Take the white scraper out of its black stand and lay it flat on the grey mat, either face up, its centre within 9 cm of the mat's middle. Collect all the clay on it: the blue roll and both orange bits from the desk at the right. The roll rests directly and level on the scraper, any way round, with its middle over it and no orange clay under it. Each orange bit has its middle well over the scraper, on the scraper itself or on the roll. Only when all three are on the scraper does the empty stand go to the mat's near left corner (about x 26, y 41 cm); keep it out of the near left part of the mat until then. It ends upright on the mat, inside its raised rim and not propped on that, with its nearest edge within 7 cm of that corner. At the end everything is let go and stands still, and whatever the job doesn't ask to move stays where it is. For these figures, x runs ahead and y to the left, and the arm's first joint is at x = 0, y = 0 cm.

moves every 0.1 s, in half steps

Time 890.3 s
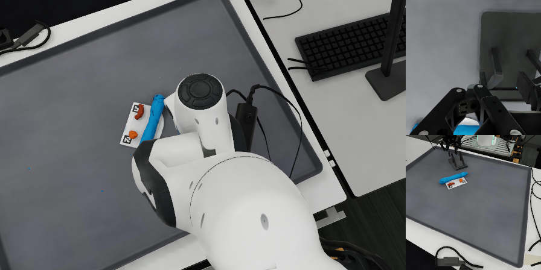C570 R500735318501600499477499403043e518589235

R495522508
R495512508
R495506508
R495504508
R495504508
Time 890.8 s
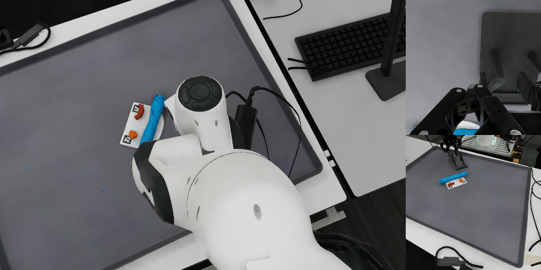C570 R500736318501600499477499403043e517589237

R495504508
R496504505503500501460
R497504502501500502460
R497504499500500500460
R497502499500500500468
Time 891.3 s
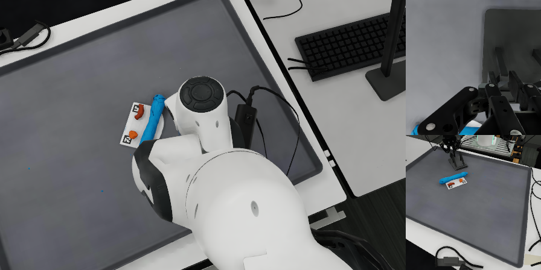C570 R500737319500600500477500403018e517589237

R499500498500500500477
R500498500500500500486
R499498498500500500489
R499498498500500500489
R495476496500500500489
R490452495
R448434472500494500490
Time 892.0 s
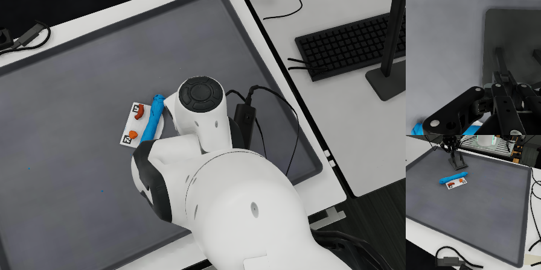C570 R498735319500600500478500402011e517589236

R410422446499488498490
R376428423499482498490
R359440408499478498490
R361458400501474497490
R365472399501470497490
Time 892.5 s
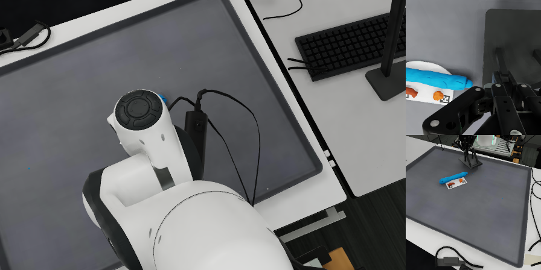C570 R473727307499600501494501400011e517587226

R367480402499466496490
R368484407498462497490
R365486409498462497490
R362486413498462497490
R358490418498464497490
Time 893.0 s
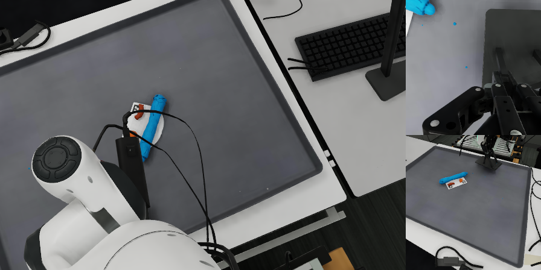C570 R446725289498600502522502402011e513587223

R353496421497466495490
R353504424497470495490
R351510425497474495490
R370520436497482495490
R388526449496488493490
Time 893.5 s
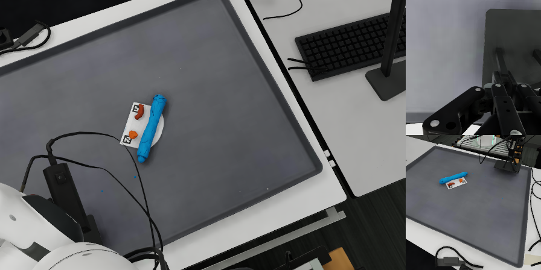C570 R420726273497600501542502409011e504589226

R426538474497494492490
R455546493498498494490
R478544507501500494490
R489538512
R492528513
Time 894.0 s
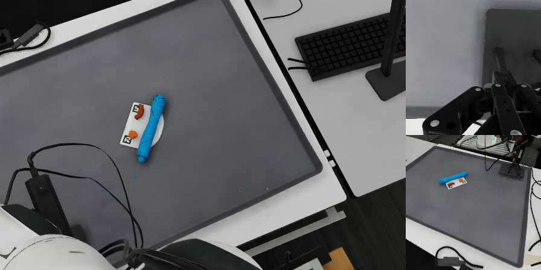C570 R413734269499600499546499411011e495592232

R493518512
R494508513
R494502513
R494498513
R494496513
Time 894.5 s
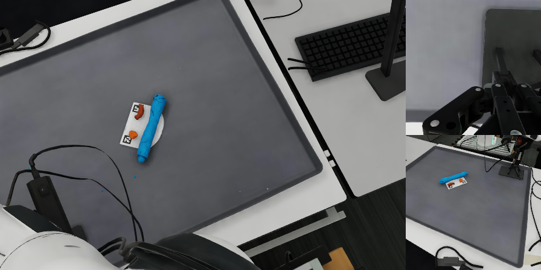C570 R413736269499600499546499411011e494593233

R494496513
R496498512
R498500508
R502500506
R502500503
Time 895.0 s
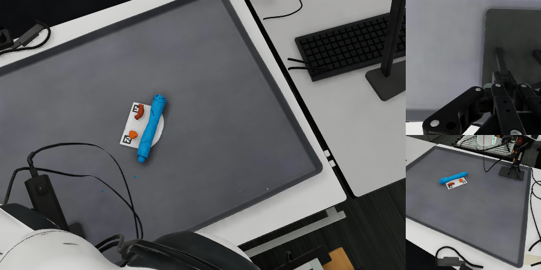C570 R412736270499600501544501410011e493593233

hold
hold
R503498498
R503498498
hold
hold
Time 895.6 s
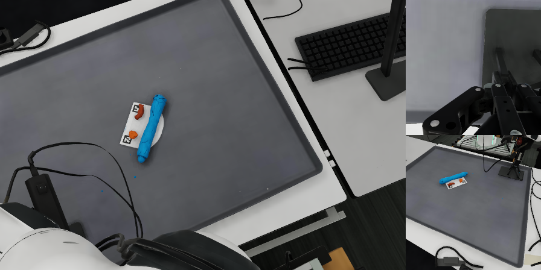C570 R412736271500600500544501410011e493594234

hold
R502498499499500498533
R502498499500500500533
R500498500500500500533
R502500499500500500524
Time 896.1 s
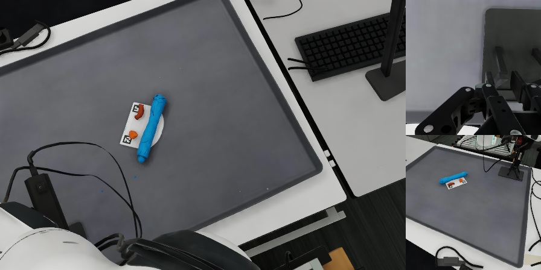C570 R412736271500600500544500410033e493594234

R502500499500500500515
R502500499500500500507
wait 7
R502478499
R502456499
R502410499
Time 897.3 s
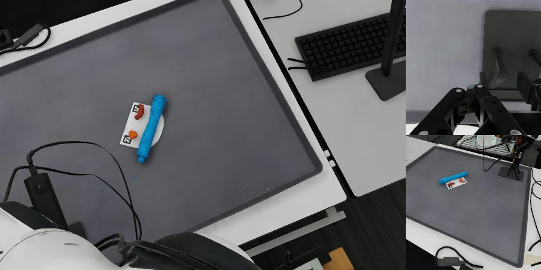C570 R413734271501600500544500410044e495593232

R499372498
R497368495499500503517
R498380494498498504517
R502424492498496504515
R500462493497496502507
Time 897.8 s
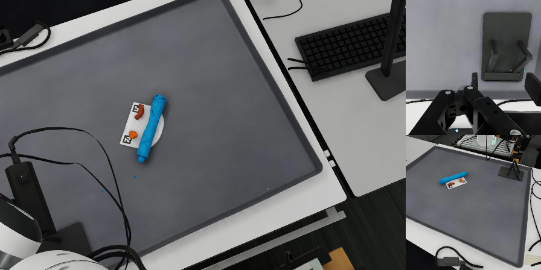C570 R413714271501600502542501409061e504589224

R498488494497496502500
R497502492496496501500
R496502493494496502500
R496502493495496503500
R495502496
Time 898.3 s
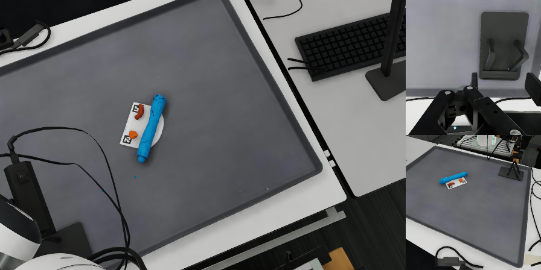C570 R413713271500600501543500410062e505588224

R496502498
hold
hold
hold
hold
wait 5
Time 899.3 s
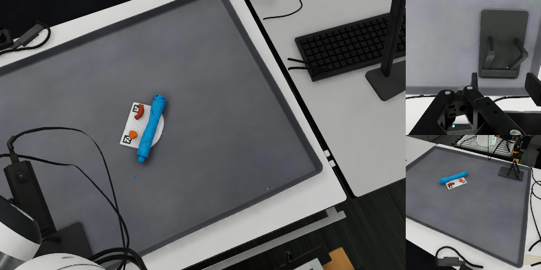C570 R412713270500600500544500410062e505588223

hold
hold
hold
hold
hold
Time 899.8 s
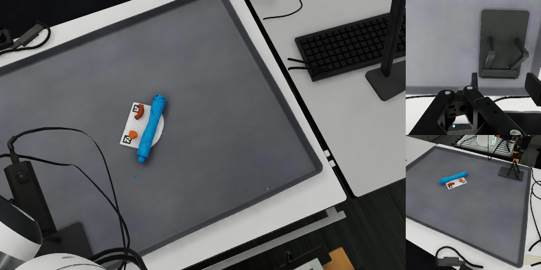C570 R412713270499600500544500410062e505588224

hold
hold
hold
hold
hold
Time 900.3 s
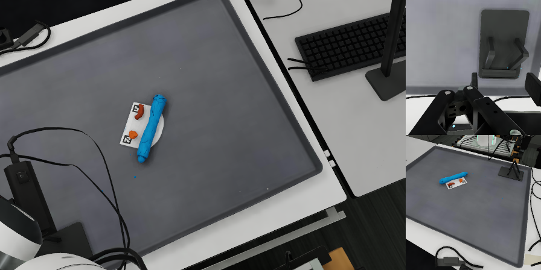C570 R412713270499600500544500410062e505588224

hold
hold
hold
hold
hold
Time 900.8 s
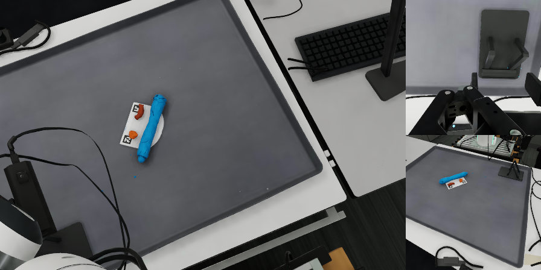C570 R412713270499600500544500410062e505588224

done
